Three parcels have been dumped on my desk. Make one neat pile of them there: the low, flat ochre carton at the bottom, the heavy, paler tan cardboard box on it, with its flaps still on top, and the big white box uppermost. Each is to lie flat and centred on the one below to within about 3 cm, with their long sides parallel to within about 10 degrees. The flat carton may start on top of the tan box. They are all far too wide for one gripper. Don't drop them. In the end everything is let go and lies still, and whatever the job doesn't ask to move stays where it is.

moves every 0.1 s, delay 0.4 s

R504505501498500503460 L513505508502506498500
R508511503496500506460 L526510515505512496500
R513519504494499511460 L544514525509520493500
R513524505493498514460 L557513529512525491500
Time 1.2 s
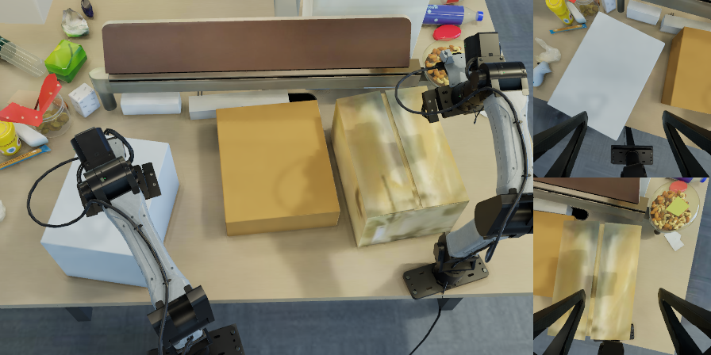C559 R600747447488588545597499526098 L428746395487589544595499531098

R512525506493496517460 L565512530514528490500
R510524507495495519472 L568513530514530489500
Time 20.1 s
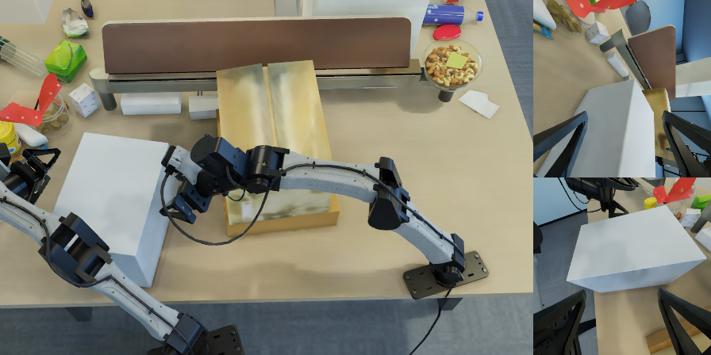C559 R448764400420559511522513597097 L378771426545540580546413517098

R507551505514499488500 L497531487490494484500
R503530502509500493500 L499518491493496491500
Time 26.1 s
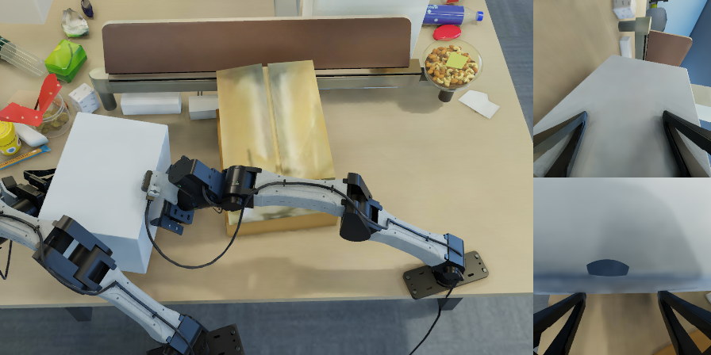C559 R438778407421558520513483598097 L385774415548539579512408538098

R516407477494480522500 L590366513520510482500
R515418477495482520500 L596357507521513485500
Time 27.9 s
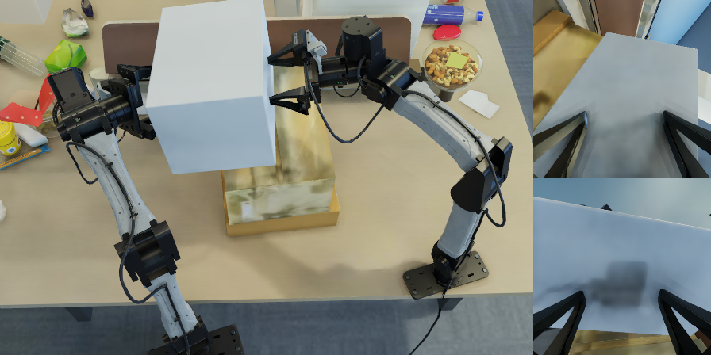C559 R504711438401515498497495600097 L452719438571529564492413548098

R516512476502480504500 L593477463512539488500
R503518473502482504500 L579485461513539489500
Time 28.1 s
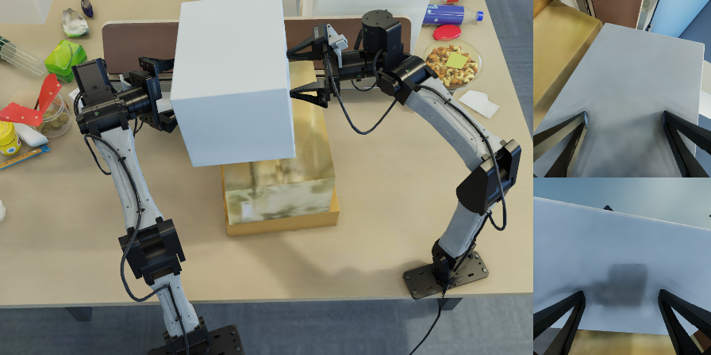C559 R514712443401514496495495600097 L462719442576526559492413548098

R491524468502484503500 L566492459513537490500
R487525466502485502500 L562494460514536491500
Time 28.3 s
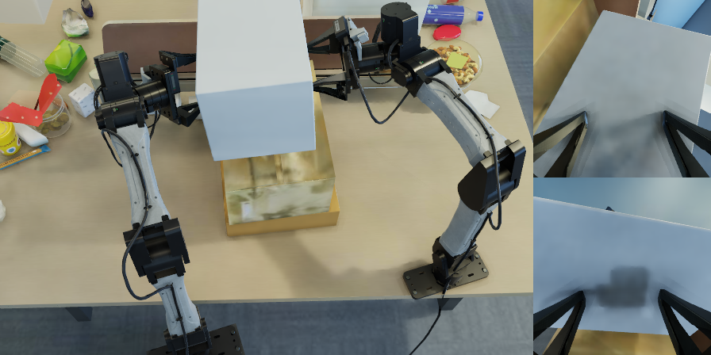C559 R523713447401513493493495600097 L471719445581523554492413548098

R485516463503486503500 L559489459514534491500
R485507461504486504500 L559482459515533492500
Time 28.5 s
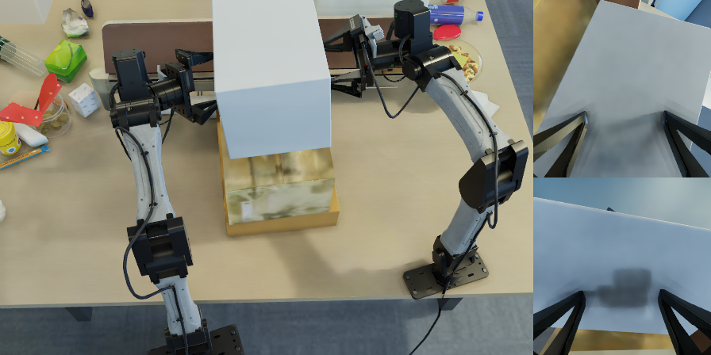C559 R529716450401512491491495599097 L477721446583521551492413548098

R483509466501489501500 L557486465511530492500
R480516471497491498500 L555496473506526493500
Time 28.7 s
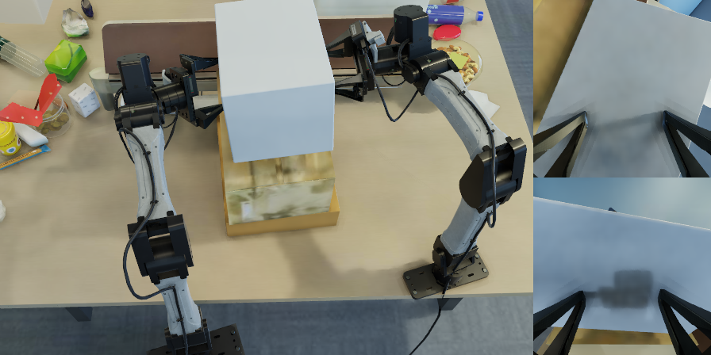C559 R530722451401512490490497599097 L478726447585520549492413549098

R483515477496493497500 L545500480504521495500
R486515482495496497500 L536504487502516496500
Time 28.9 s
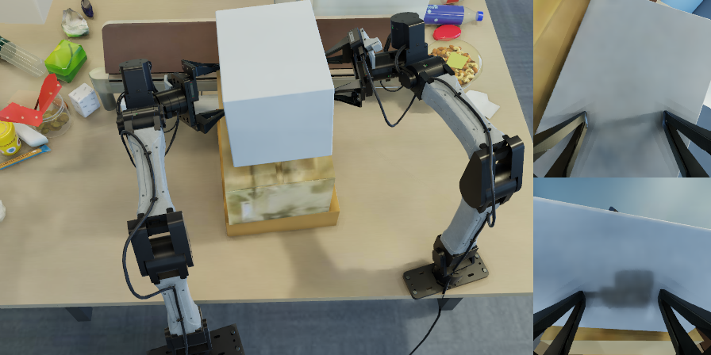C559 R530727452401512490489497599097 L478730448586520548493413549098

R491511487495498497500 L523505494502511498500
R496508491495500497500 L510508501501505499500
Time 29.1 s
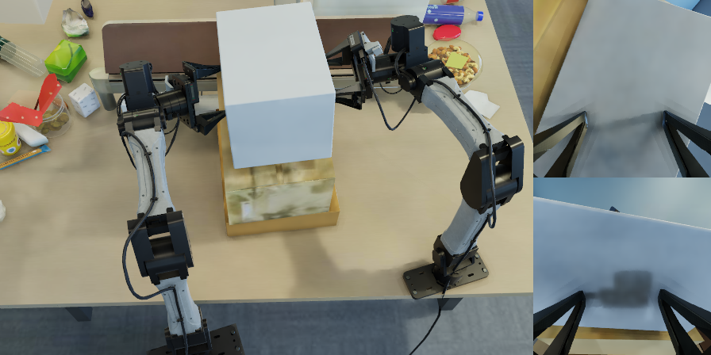C559 R531728452401512490489495599097 L479731447586519547494412548098

R505505494495501498500 L495508507500502502500
R514503497496502499500 L480510513498498504500
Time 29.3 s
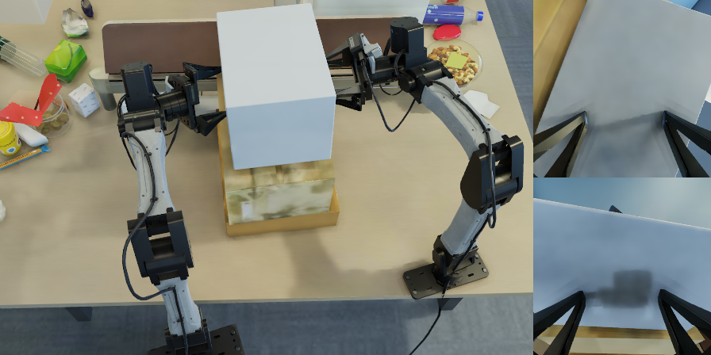C559 R531729452401512490489495599097 L479732447586519547495412547098

R512502496496502499500 L482506515501499504500
R508502493497501499500 L484504518505499503500
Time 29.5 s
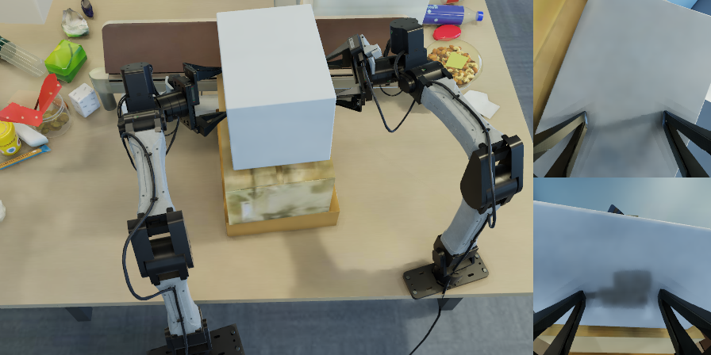C559 R531730452401513490489495599097 L479732447586520547495411546098

R506502492497501499500 L485504515505498502500
R506502492497501499500 L485505514503498502500
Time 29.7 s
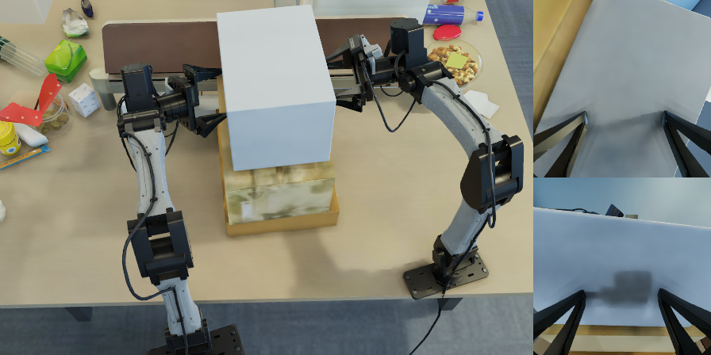C559 R531730452401513490489496599097 L478733446586522547496413549098

R506503492497500499500 L485505513503498501500
R506503492497500499500 L485505514503498501500
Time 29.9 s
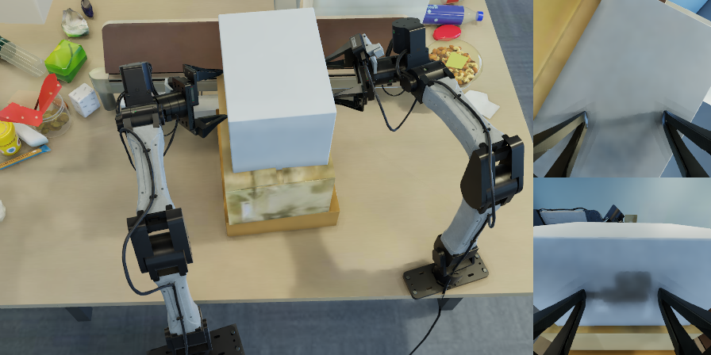C559 R532730452401513490490497599097 L478733447586524545497414550098

R505503494 L488505511
R503502496 L490503507
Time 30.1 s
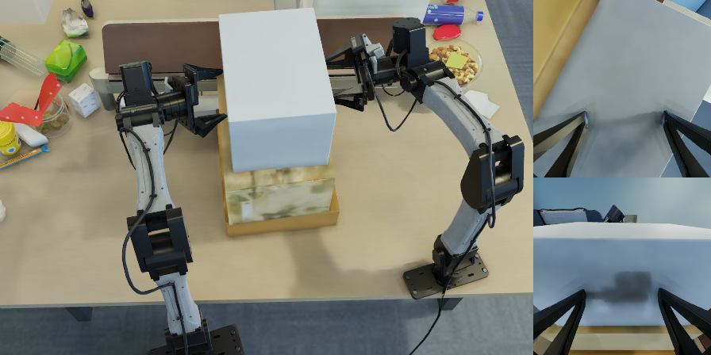C559 R532730452401513490490496599097 L478733447586524545498413549098

R501502498 L493499503
L497497501
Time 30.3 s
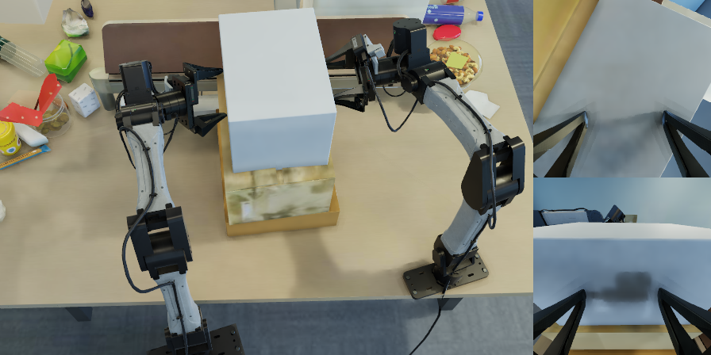C559 R533730451401513490490497599097 L478734448586524546499412548098

L499498500
hold
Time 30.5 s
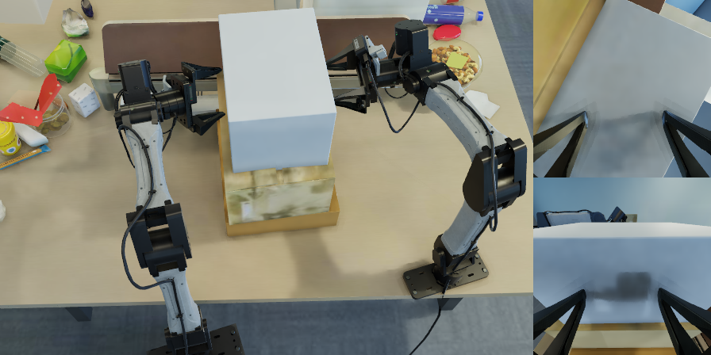C559 R533730451401513490490498599097 L476735450585524546499412548098

hold
hold
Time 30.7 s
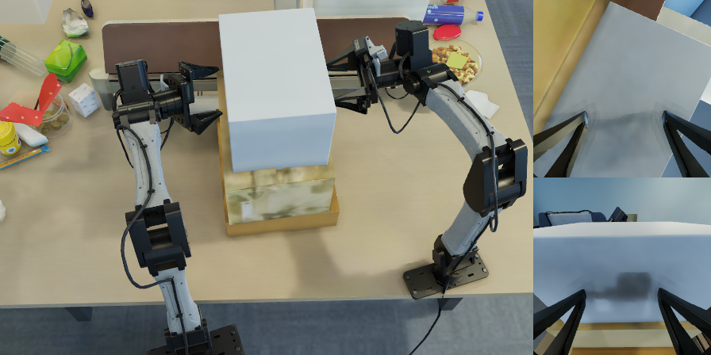C559 R534730450401513490490499599097 L475735450585524547498412547098

R509503501500500498500 L491501498
R519505502501500497500 L483500497499500501500
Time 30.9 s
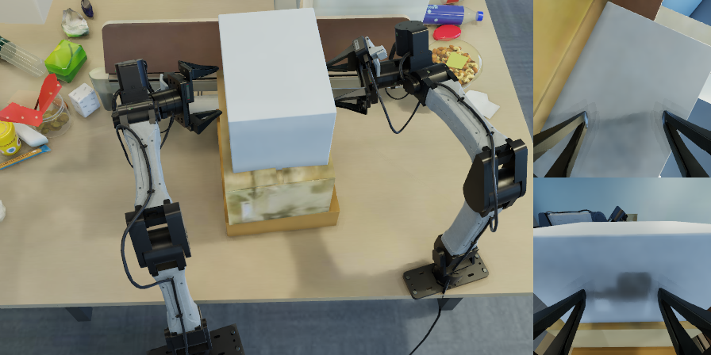C559 R534731450401513490490499599097 L475734450585523547498412547098

R530498503505499499500 L473499492
R536488503511497502500 L468497490502501502500
R534483501514497505500 L469495487505502502500
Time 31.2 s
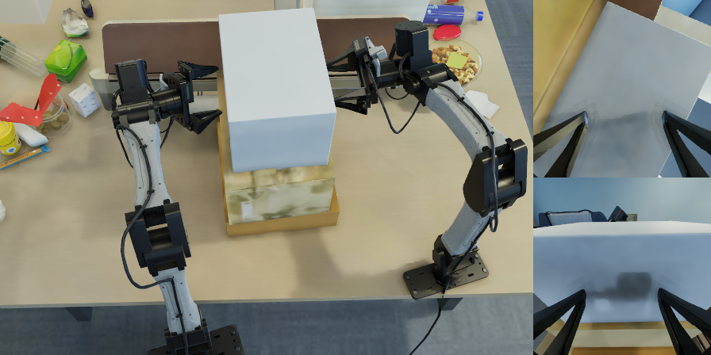C559 R534731450401514490490502599097 L475734450585523547498412547098

R530482502518497507500 L472493487508502502500
R521483502517498507500 L481493490509502502500
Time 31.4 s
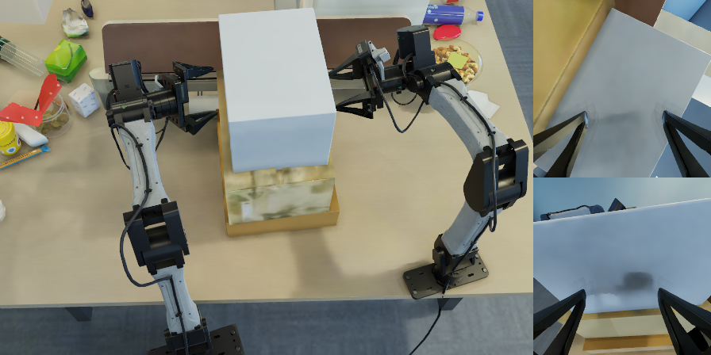C559 R538735449402517490492511599097 L471734449585525547497413550098

R515483505517498508500 L488493492508502502500
R506489506513498506500 L496496495505503501500
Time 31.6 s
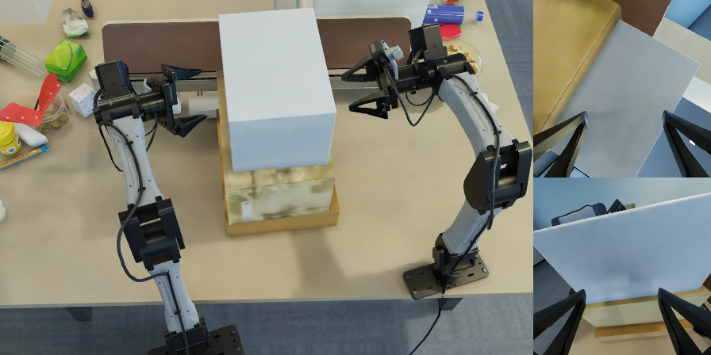C559 R546733447402519490493515599097 L465734447584526547496415553098

R501493508511498505500 L499499497503502500500
R499496507507498503500 L501501500
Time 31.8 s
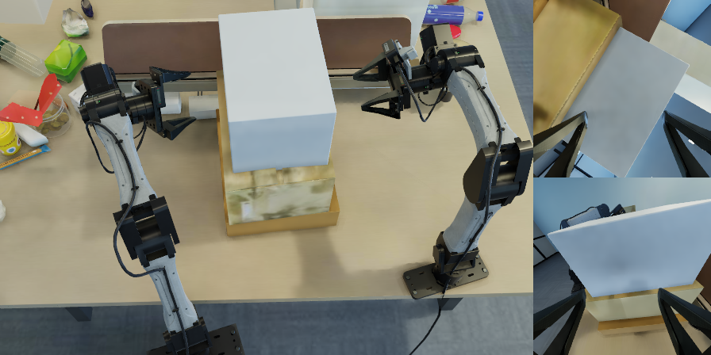C559 R551731446402517490493513599097 L460733445584525548497415552098

R499497507505499502500
R499497508504499502500 L501502498
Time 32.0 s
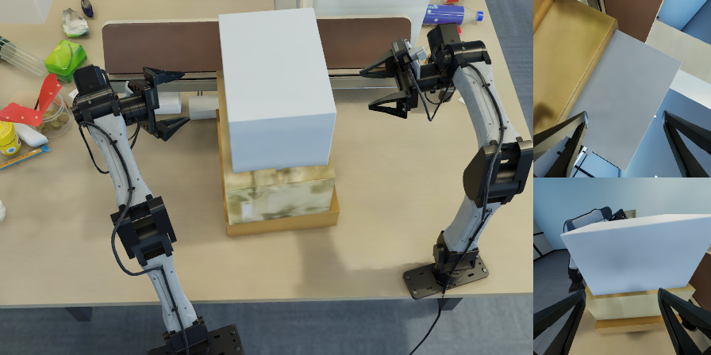C559 R554729445402515491492507599097 L458732444584525548498413549098

R499498508 L502502498
R499498507 L501502498
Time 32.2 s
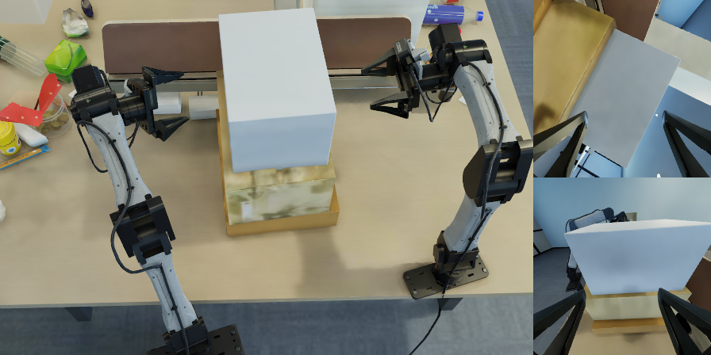C559 R554728445401514491491503600097 L457732444584524548499412547098

R499499503 L501503498
L501502498
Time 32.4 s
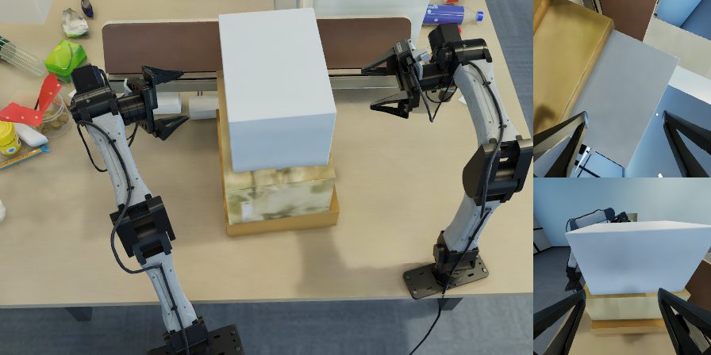C559 R554728446401514490490501600097 L457731444585524548499411546098

L501501498
L501499498
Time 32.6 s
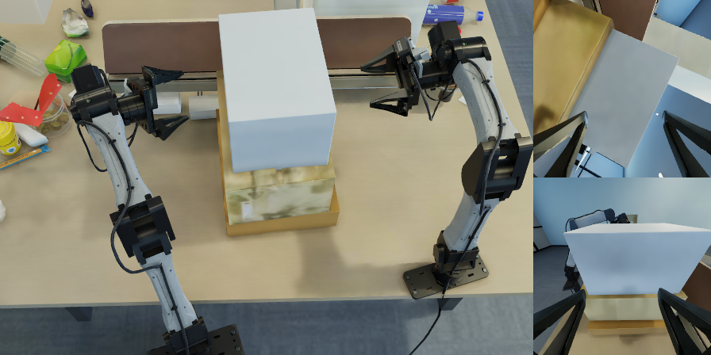C559 R554728447401513490490499600097 L457731444585523548499411546098

L501498498
L501498499
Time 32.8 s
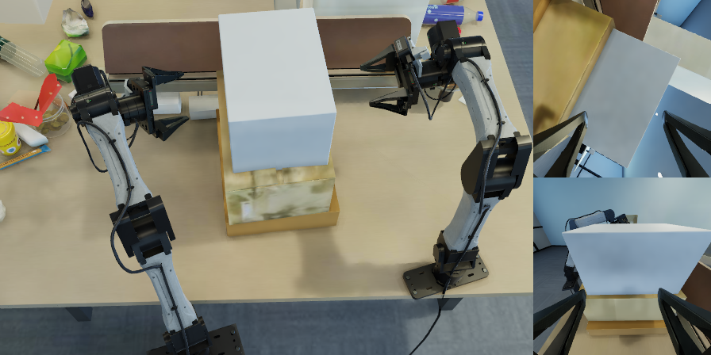C559 R554728447401513490490499599097 L457732444585523547498411546098

L501497499
L501497499
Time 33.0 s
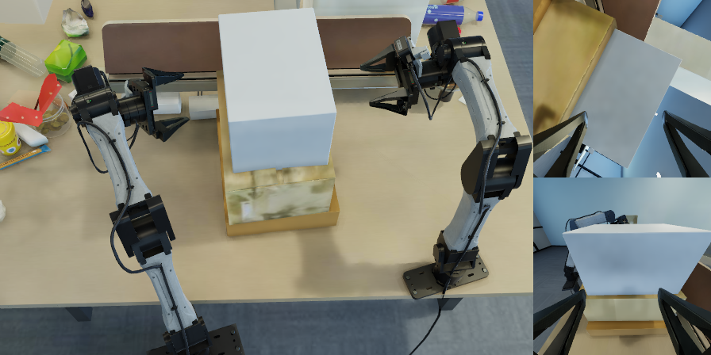C559 R554728447401512490490499599097 L457733444585523547498412547098

L501497499
L501497499
L501497499
L501497499
L501497499
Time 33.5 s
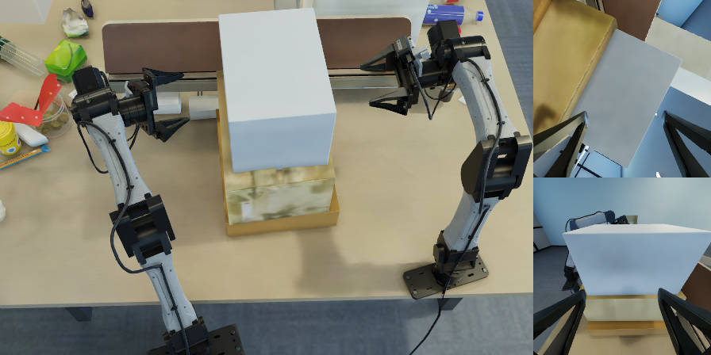C559 R554728447401512490490499599097 L457733444585523547498412547098

L501497499
L501497499
